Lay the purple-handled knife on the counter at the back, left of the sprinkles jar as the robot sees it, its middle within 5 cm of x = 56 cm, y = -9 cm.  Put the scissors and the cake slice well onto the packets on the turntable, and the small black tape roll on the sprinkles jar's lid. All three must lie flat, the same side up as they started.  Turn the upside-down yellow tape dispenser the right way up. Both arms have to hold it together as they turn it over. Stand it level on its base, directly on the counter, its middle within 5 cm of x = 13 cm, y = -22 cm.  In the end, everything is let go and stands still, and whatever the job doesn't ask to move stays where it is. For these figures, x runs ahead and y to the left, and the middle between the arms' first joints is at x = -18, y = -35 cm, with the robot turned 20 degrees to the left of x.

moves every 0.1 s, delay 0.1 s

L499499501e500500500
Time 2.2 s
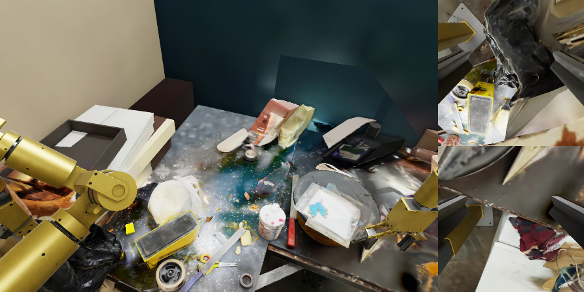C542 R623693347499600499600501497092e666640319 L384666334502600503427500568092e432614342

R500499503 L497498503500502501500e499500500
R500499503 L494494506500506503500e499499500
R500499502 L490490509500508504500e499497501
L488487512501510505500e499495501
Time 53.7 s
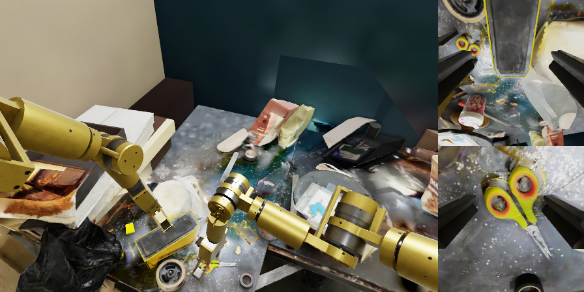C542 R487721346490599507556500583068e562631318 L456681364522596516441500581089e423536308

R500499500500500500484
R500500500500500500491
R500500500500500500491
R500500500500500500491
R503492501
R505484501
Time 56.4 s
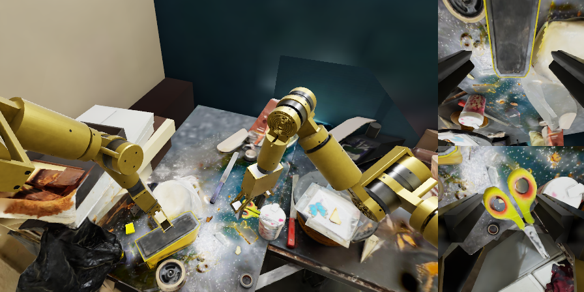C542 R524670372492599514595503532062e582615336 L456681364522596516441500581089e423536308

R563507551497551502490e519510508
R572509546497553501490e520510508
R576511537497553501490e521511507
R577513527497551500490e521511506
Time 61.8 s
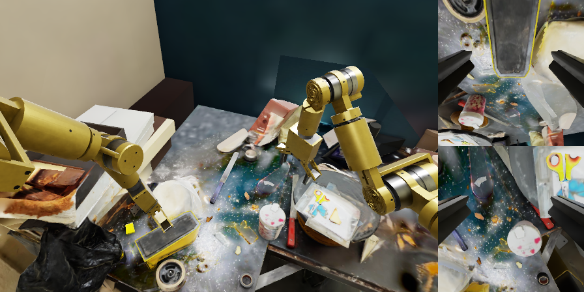C542 R556664403508595530571515432090e589615340 L456681364522596516441500581089e423536308

R444503500511464494500e504504499
R443510487509462493500e505504500
R442518473506460492500e506504500
R447528460504461492500e506503500
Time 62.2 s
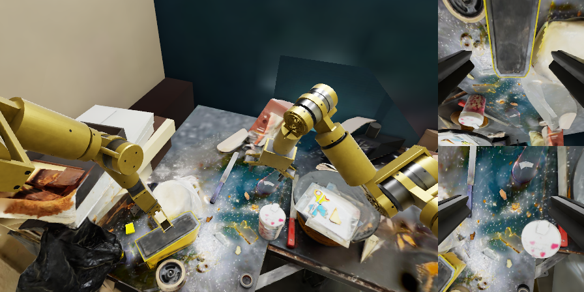C542 R530669398494590543598513486090e591616339 L456681364522596516441500581089e423536308

R455536447502462491500e507504501
R466543438499463490500e507503501
R478547432496465491500e508502501
R492548429495468491500e509501502
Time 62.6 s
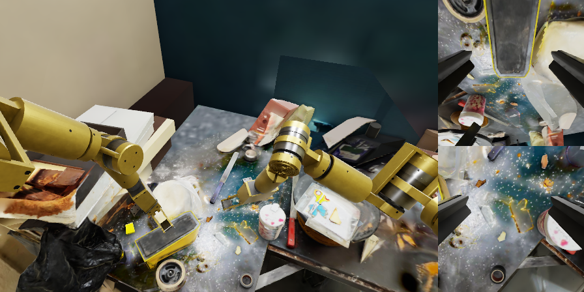C542 R512686371482593534591502542090e594618340 L456681364522596516441500581089e423536308

R504547431494471491500e507500502
R513543436492475491500e506500501
R518537444492480492500e505500501
R518529454494485494500e504499501
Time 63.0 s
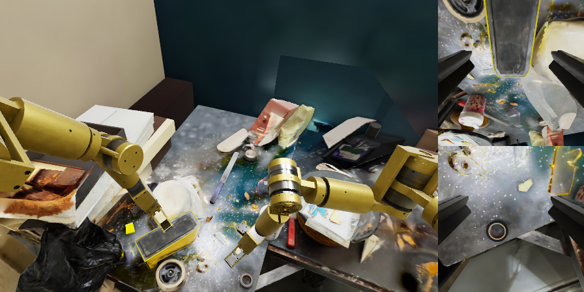C542 R514703346483597517570499571090e597618340 L456681364522596516441500581089e423536308

R516520467496490495500e503499501
R511511482497494497500e501500500
R504504494e501500500
hold
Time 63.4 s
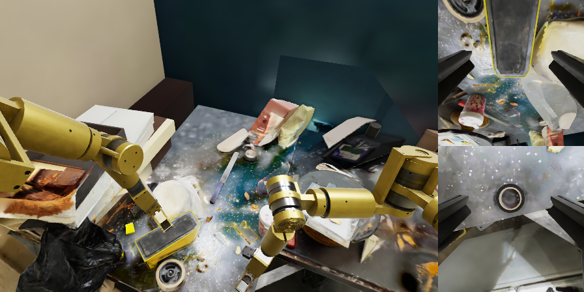C542 R520710333487599509560500580090e598618340 L456681364522596516441500581089e423536308

hold
hold
hold
R500505500500500500477
R499510501500500500477
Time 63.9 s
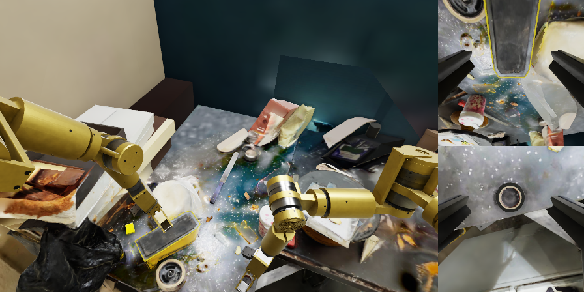C542 R519710333487599509560501580083e598618340 L456681364522596516441500581089e423536308

R499511500500500500485
R500511499
R500512499
R500512500
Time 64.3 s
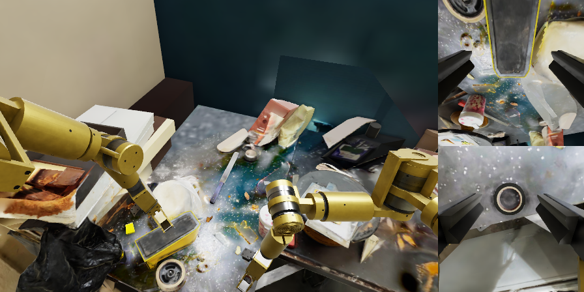C542 R519715334487599509560500580066e598621340 L456681364522596516441500581089e423536308

R500510499
R500508499
R500506499
R500504499
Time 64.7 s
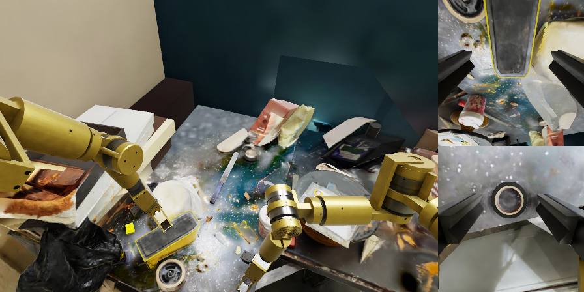C542 R519719334487599509560500580066e598623339 L456681364522596516441500581089e423536308

R500502500500500500468
R500501500500500500468
R500500500500500500479
R500500499500500500493
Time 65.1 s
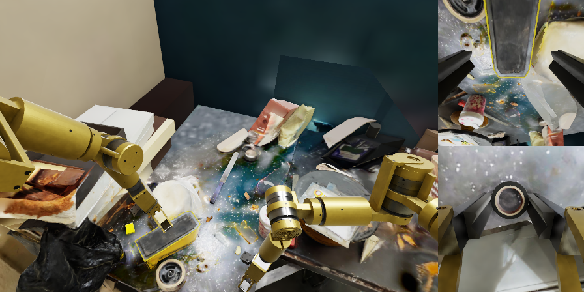C542 R519719334487599509560500580042e598623339 L456681364522596516441500581089e423536308

R500500500500500500492
R500500500500500500492
R501492502
R501484503
R501470508
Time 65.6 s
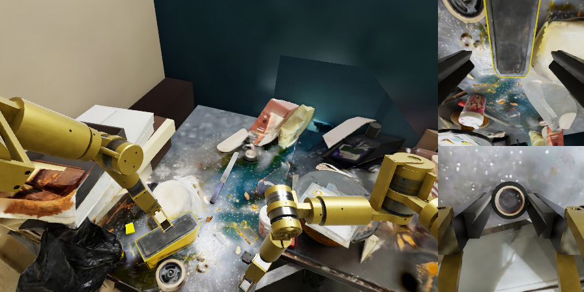C542 R520717334487599509560500580042e599620340 L456681364522596516441500581089e423536308

R503460512
R503457516
R503457517
R504457518
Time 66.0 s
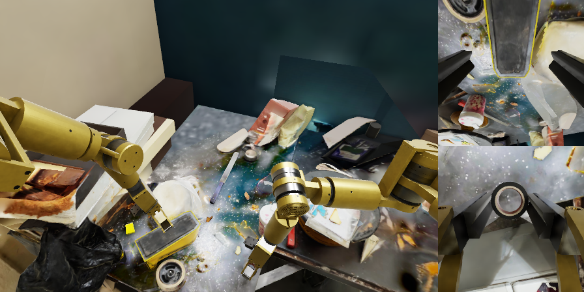C542 R522700339487599509559501580042e601611342 L456681364522596516441500581089e423536308

R505456519
R505456520
R505456521
R503475513
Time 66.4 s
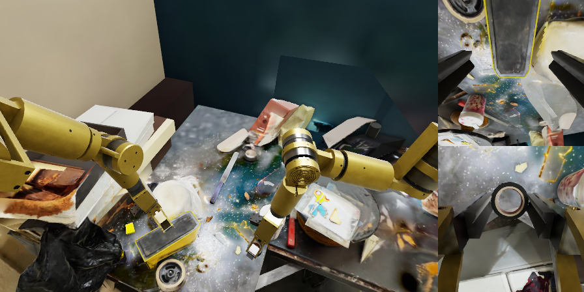C542 R525682346487599509559500581042e603602342 L456681364522596516441500581089e423536308

R500493505
hold
hold
R505502519500503501490e507507502
R525509558500510502490e523523504
